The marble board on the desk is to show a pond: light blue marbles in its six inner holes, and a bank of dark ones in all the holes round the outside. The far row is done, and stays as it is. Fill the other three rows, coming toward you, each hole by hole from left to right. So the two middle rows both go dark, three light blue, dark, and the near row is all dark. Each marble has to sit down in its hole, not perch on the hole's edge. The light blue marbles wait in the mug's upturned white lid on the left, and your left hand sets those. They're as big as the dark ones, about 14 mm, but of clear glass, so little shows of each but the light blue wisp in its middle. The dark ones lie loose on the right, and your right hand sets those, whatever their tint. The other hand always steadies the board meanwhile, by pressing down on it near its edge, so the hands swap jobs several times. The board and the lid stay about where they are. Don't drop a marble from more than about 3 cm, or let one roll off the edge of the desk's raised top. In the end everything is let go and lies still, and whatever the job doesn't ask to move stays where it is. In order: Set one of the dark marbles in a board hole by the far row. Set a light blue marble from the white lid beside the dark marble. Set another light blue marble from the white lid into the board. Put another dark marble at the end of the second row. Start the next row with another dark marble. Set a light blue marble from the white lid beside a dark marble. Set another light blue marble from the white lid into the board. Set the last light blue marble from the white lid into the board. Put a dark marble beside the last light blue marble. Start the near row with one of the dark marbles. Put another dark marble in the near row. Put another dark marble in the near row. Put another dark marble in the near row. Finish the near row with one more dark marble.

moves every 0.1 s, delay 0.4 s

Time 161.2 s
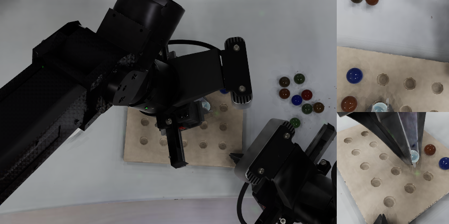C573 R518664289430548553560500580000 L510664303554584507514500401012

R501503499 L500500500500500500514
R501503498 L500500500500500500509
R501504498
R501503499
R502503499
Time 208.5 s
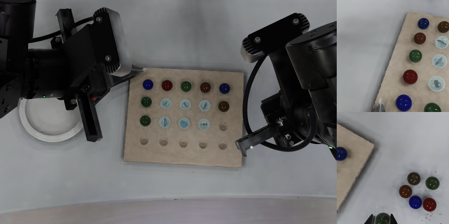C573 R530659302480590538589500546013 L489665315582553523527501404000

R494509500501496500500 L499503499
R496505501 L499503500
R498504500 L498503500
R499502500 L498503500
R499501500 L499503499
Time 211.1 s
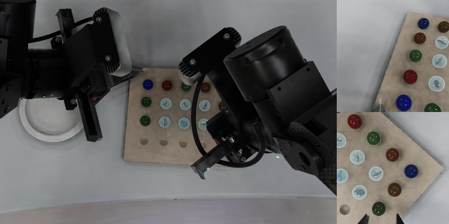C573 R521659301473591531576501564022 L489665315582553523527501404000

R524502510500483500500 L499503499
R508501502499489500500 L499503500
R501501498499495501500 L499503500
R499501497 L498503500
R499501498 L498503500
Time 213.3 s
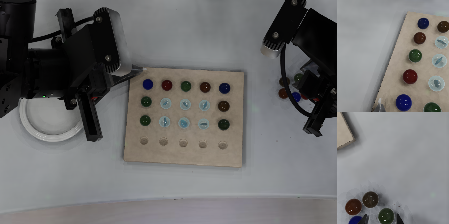C573 R540665314463590521551501586022 L489665315582553523527501404000

R501502502 L499503499
R501502502 L499503499
R501502502 L499503500
R501501502 L499503500
L498503500
L498503500
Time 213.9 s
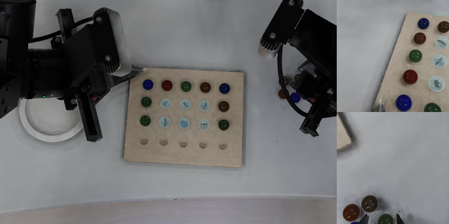C573 R540666314463590521551501586022 L489665315582553523527501404000

L499503499
L499503499
R500500501500499500487 L499503500
R500500500500499500487 L498503500
R500500499500500500493 L499503499
L499503499
L498503500
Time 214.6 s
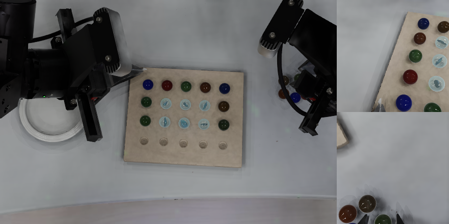C573 R540666315464591522552500586016 L489665315582553523527501404000

L498503500
R500491499500499500505 L499503499
R500481499 L499503499
R494478497502500502500 L499503500
R487480495504501504500 L499503500
R469490488505502508500 L499503500
R454495484506503510500 L498503500
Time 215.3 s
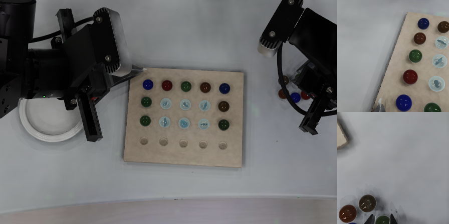C573 R540664315464591521551501586013 L489665315582553523527501404000

R445495483507503512500 L498503500
R444494484508504512500 L499503499
R446494485508505512500 L499503499
R446494485508506512500 L499503500
R446493486508506512500 L498503500
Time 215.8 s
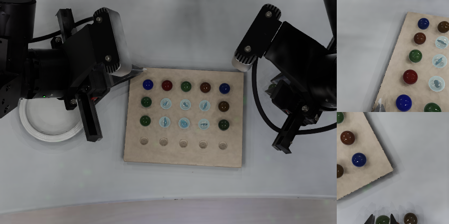C573 R528661308457586527552500585013 L489665315582553523527501404000

R445493486509506513500 L498503500
R457499491508506512500 L499503499
R469505497508506512500 L499503499
R484508501506505509500 L499503500
R493506504504504506500 L498503500
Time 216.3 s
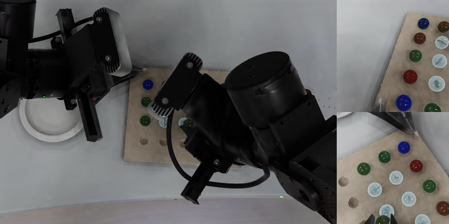C573 R499660296444573538556500583013 L489665315582553523527501404000

R496501504503502504500 L498503500
R497501503 L499503499
R498500502 L499503499
R499500502 L499503500
L499503500
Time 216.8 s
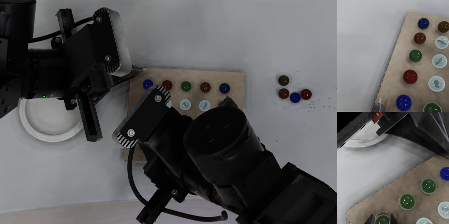C573 R491664294438564546560501580013 L489665315582553523527501404000

L498503500
L498503500
L499503499
L499503499
L499503500
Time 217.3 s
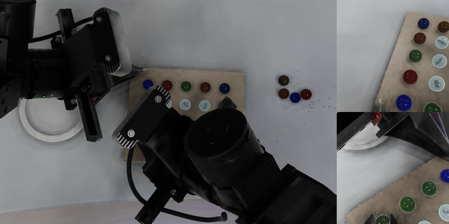C573 R491664294438563546560500580013 L489665315582553523527501404000

R499500500500500500514 L498503500
R499500500500500500509 L498503500
L499503499
L499503499
L499503500
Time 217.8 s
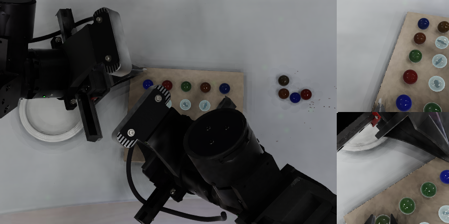C573 R490664295438563546560501580015 L489665315582553523527501404000

L498503500
R501491499 L498503500
R502483499 L499503499
R509481500499498497500 L499503499
R515484502498495495500 L499503500
R533494505495491491500 L498503500
R549501510494489488500 L498503500
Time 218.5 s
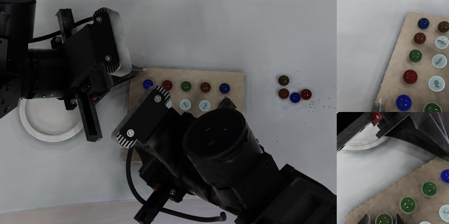C573 R491663294438563546560501580022 L489665315582553523527501404000

R559503511494487486500 L499503499
R562503509494485486500 L499503499
R563502508493484487500 L499503500
R563504508493484487500 L499503500
R560506505492484487500 L499503500
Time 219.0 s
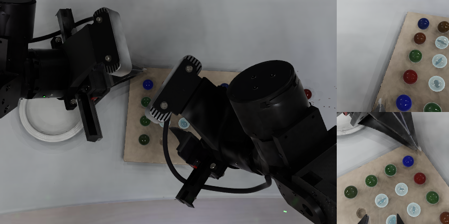C573 R504658299442572538553499585022 L489665315582553523527501404000

R558505504491484487500 L498503500
R542503500492486490500 L498503500
R527503496494489493500 L499503499
R512502494496493496500 L499503499
R504501494497496499500 L499503500
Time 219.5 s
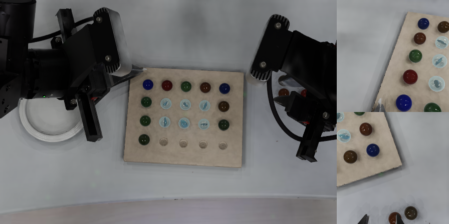C573 R538659309455587519534497594022 L489665315582553523527501404000

R501501495498498500500 L499503500
R500501495 L498503500
R500500496 L498503500
R500500496 L499503499
R499500496 L499503499
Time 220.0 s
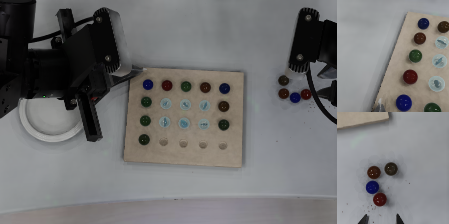C573 R545659309459591512526499597022 L489665315582553523527501404000

R499500498 L499503500
L499503500
L498503499
L498503500
L499503500
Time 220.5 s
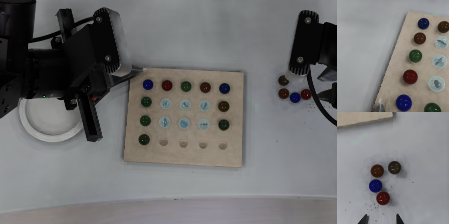C573 R545660309460591511525500597022 L489665315582553523527501404000

L499503499
R498506501 L499503500
R496512502 L499503500
R495515502 L498503500
R495514503 L498503500
R495510503 L499503499
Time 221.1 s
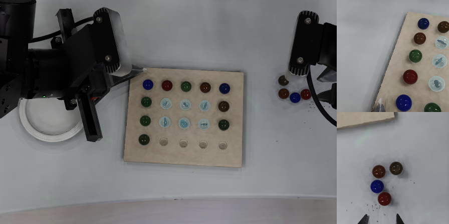C573 R545660308459591510525500597022 L489665315582553523527501404000

R497507503 L499503499
R498505502 L499503500
R499504501 L498503500
R500502501 L498503500
L499503499
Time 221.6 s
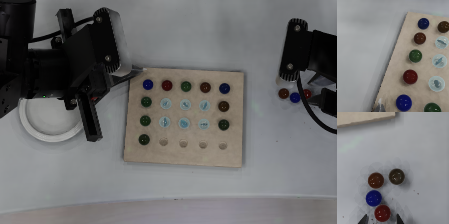C573 R543665309459591510524500597022 L489665315582553523527501404000

L499503499
L499503500
L498503500
L498503500
L499503499
L499503499
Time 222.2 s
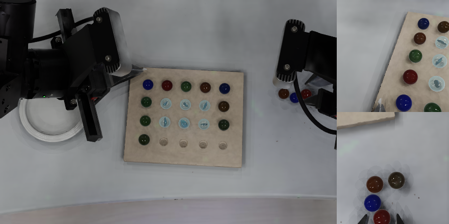C573 R542666309459590510524500597022 L489665315582553523527501404000

L499503499
R500501500500500500487 L499503500
R500500500500500500487 L499503500
R500500499500500500493 L498503500
L498503500
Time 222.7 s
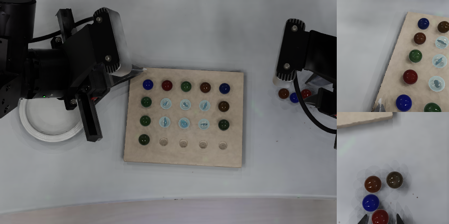C573 R543666309459591511525500597022 L489665315582553523527501404000

L499503499
L499503499
R500491499500500500505 L498503500
R500482499 L498503500
R493478497501502501500 L499503499
R485479496502505503500 L499503499
R465488489503509506500 L499503500
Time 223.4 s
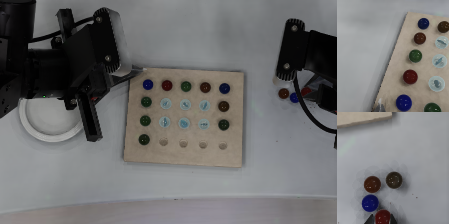C573 R543666309459591510525500597013 L489665315582553523527501404000

R450495485503513508500 L498503500
R439495484505515509500 L498503500
R438494487506516509500 L499503499
R438494488506517510500 L499503499
R438494488505517510500 L499503500
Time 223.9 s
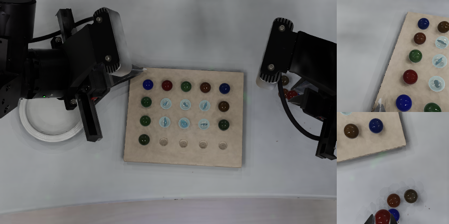C573 R531661304456588515533500594013 L489665315582553523527501404000

R451499492505517510500 L498503500
R464504496505517510500 L498503500
R482507502504513507500 L499503499
R493506506503509504500 L499503499
R497503506502504503500 L499503500
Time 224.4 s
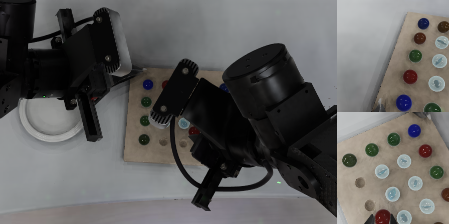C573 R501661293450581531552500585013 L489665315582553523527501404000

R498501505502502502500 L498503500
R499500503 L498503500
R500500503 L499503499
R500500503 L499503499
R500500503 L499503500
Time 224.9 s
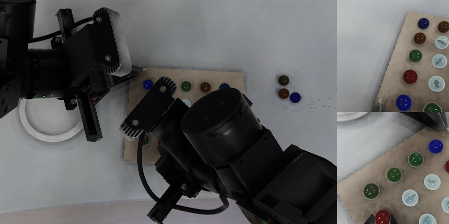C573 R497664293450577539562501578013 L489665315582553523527501404000

R500499503 L499503500
R500499502 L499503500
L498503500
L498503500
L499503499
R501499502 L499503499
R502499503 L499503500
R501499503 L498503500
L498503500
L499503499
L499503499
L499503500
